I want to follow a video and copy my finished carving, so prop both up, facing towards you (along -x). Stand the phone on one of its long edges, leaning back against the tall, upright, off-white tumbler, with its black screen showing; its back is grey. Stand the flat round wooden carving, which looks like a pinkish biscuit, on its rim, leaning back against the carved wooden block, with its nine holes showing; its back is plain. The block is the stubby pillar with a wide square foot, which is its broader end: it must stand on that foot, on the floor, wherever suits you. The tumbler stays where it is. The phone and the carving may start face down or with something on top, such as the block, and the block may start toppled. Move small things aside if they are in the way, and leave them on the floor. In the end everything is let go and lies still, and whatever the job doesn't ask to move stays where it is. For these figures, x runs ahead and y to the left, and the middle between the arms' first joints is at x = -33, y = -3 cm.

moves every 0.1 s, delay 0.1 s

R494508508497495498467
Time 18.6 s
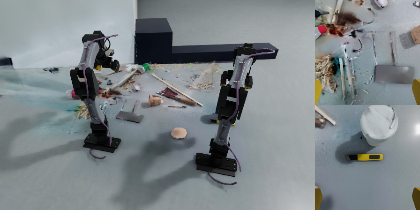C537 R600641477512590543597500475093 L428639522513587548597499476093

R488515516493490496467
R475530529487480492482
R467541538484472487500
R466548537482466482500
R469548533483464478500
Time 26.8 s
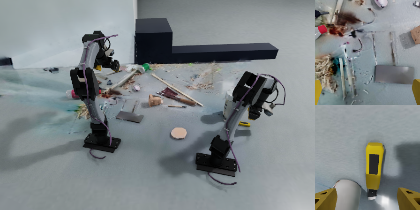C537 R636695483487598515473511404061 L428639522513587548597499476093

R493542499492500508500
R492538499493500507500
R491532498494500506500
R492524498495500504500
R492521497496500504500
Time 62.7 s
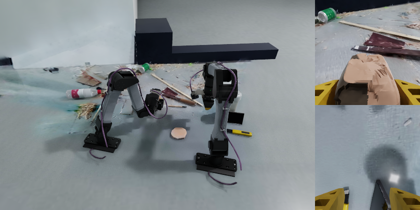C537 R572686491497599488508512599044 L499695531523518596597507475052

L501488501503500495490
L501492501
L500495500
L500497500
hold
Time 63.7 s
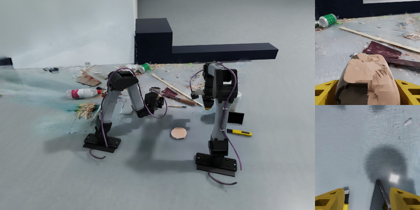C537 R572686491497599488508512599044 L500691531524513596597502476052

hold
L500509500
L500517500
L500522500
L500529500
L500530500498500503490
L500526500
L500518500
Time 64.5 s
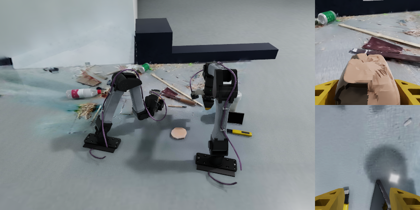C537 R572686491497599488508512599044 L500696531524513596597502476052

L501514500
L501511500
L501512500
L500512500
L500512500
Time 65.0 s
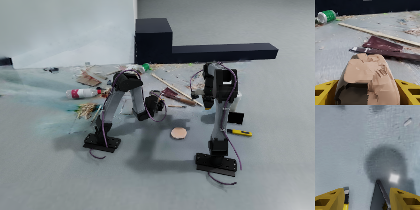C537 R572686491497599488508512599044 L500697531524513596597502476052

L501511500
L501506500
L501505500
L501505500
L501504500
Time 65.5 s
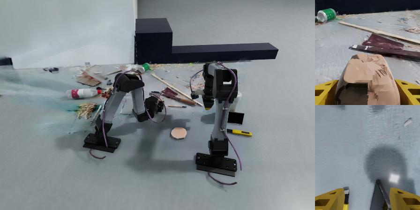C537 R572686491497599488508512599044 L500699531524513596597501476052

L501504500
L501504500
L501504500
L500504500
L500504500
L500504499
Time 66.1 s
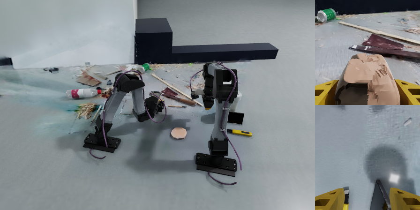C537 R572686491497599488508512599044 L500699531523512596597501476052

L500504499
L500504499
L500504499
L500504499
L499504499
L499504499
L499503499
L499504499
L500502500500500501537
L500499500500500500537
L500497500501500499527
L502488501503500495500
L501479494504500494500
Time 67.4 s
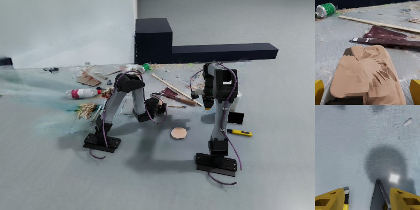C537 R572686491497599488508512599044 L499703531523517596597506476088

L499472486504500493500
L494460473504500493500
L489446466505498491500
L491439463502500490505
L492445462497503490505
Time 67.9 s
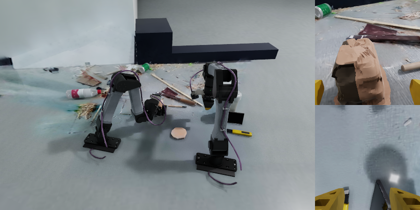C537 R572686491497599488508512599044 L500698521527519594595508471089

L501465464490507494500
L510484465485509497500
L527502463479512500500
L543507461475514501500
L553504455472513499500
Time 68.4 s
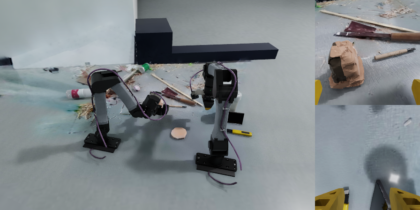C537 R572686491497599488508512599044 L505690505539533586591501459093

L554504451470511500500
L546509444468508503500
L538516440467506508500
L524514436467502511500
L515509434467500513500
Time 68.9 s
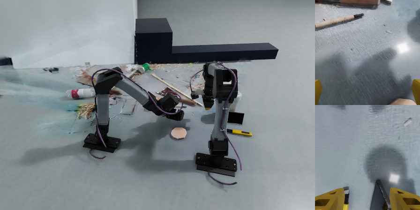C537 R572686491497599488508512599044 L526693484547564561584488447093

L502506434469496515500
L493506435471493518500
L487514451478492518500
L486521467485492517500
L487516486491494511500
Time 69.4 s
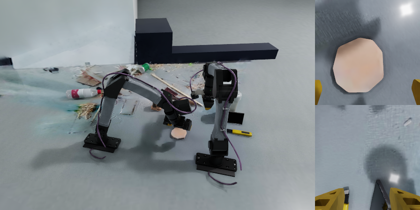C537 R572686491497599488508512599044 L531695460533587537587487452093

L494506495495495504500
L502494499498497498500
L507490500499498495500
L509490501499499495500
L510490500499500494500
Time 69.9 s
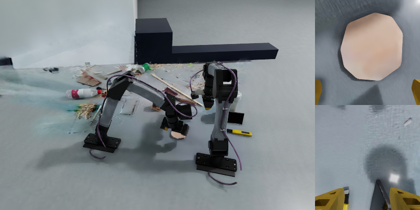C537 R572686491497599488508512599044 L525702457519593532590496457093

L510490501500500494500
L509491501500500495500
L508491501500500495500
L507492501500500496500
L505494501500500497500
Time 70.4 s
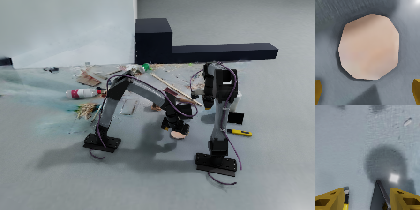C537 R572686491497599488508512599044 L526701456520593531590495457093

L504494501
L503495501
L502495501
L501497500
hold
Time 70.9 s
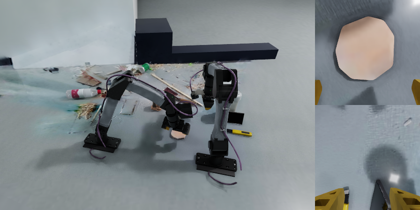C537 R572686491497599488508512599044 L527700456522592531590493457093

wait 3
L500514499501501504500
L501528498501501507500
L500536499501501509500
L498545500501501511500
L496539502501501510500
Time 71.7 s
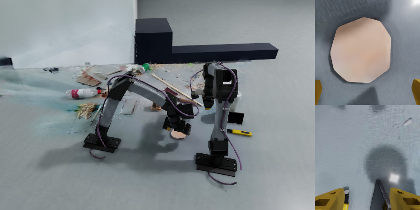C537 R572686491497599488508512599044 L529703456521593531590494457093

L497528504501501508500
L502519511501501505500
L505517517501501505500
L506518523501501505500
L505521526501501506500
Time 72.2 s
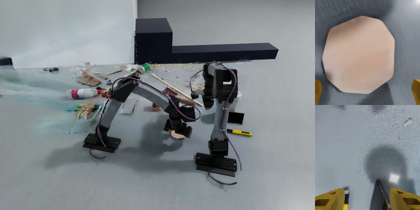C537 R572686491497599488508512599044 L531706458519593532590496457093

L500521518500502507500
L498520509500502507500
L496520502500502506500
L495520501499502506500
L494520501499502507500
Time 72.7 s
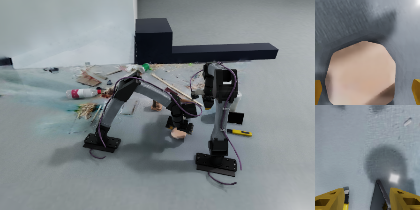C537 R572686491497599488508512599044 L533706464519593532590496457093

L494521500499502507500
L494518501500501506500
L495511501500500504500
L496507501
L496507501
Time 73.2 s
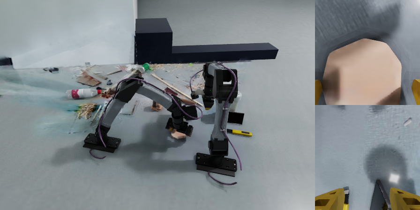C537 R572686491497599488508512599044 L532710463516593532590499456093

L495499499500500500500
L495490498500500498500
L491478489499500496500
L487467480499500493500
L485463476499499492500
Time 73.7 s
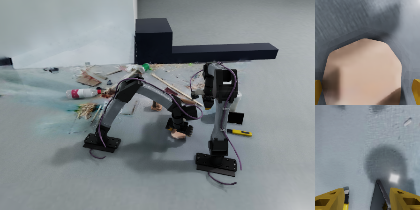C537 R572686491497599488508512599044 L532709463516593532590500456093

L488460473499499491500
L492468479499498492500
L490479488500498496500
L489486495500497498500
L490487497
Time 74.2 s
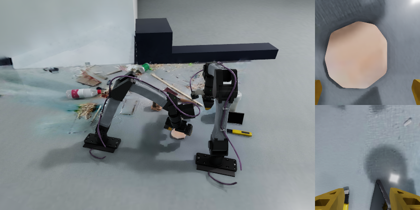C537 R572686491497599488508512599044 L531702457523592530589493455093

L490487497
L490487497
L493487497
L497488497
L499494499
